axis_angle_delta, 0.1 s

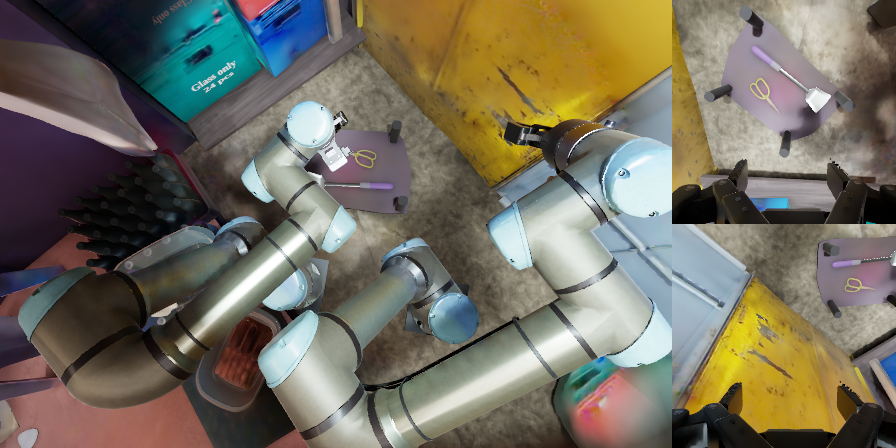R 375 -258 742, 51 -1 -86, 1 100 0, 87. L 381 172 529, 26 10 -96, -67 73 -11, 77. Camera 86 10 1391, 10 10 -99, 17 -98 -9

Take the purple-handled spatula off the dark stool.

left position: 0.0 -0.7 -1.5; rotation: -0.19 0.13 0.97 2.9; gripper: 7.2
